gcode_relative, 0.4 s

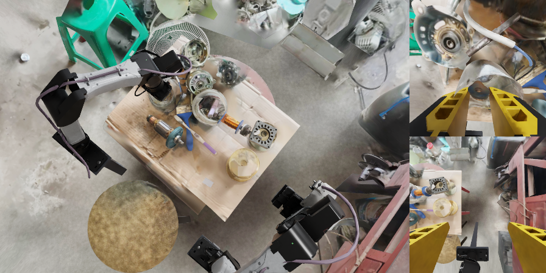R 276 -355 294, 45 1 -89, 1 -100 -1, 94. L 319 218 63, 8 3 -100, 1 -100 -3, 28. Camera 90 -172 1304, 16 13 -98, 63 -77 0

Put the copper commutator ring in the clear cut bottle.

T1 G91 G1 X0.0 Y0.0 Z0.0 A0.0 B0.0 C0.0 S94.0
T2 G91 G1 X1.6 Y-0.8 Z-8.5 A0.0 B0.0 C0.0 S0.3
